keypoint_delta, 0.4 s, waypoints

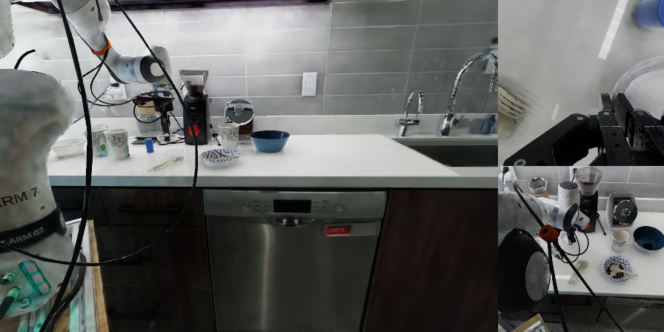R -349 235 1002, -2 100 1, -26 -1 96, 11. Camera 301, -1 34 94, 100 2 0

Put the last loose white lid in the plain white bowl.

R468433488500500509506501488
